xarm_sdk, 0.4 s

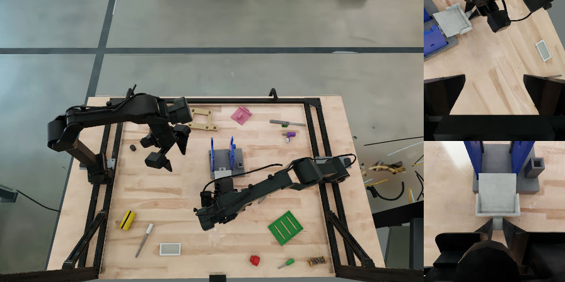R -72 -32 31, 50 3 -87, 6 -100 0, 16. L -2 139 213, -43 -27 -86, -84 46 28, 79. Camera -302 28 1027, 42 -1 -91, 0 -100 1
right.set_servo_cartesian([-72.0, -31.9, 31.1, 179.9, -29.9, 3.6])
right.set_gripper_position(170)
left.set_servo_cartesian([-2.0, 139.5, 213.3, 162.3, -25.0, -111.0])
left.set_gripper_position(837)

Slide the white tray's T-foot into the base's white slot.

right.set_servo_cartesian([-66.6, -32.1, 33.3, 180.0, -29.9, 3.6])
right.set_gripper_position(0)
left.set_servo_cartesian([-1.9, 139.5, 213.3, 162.3, -25.0, -111.0])
left.set_gripper_position(850)
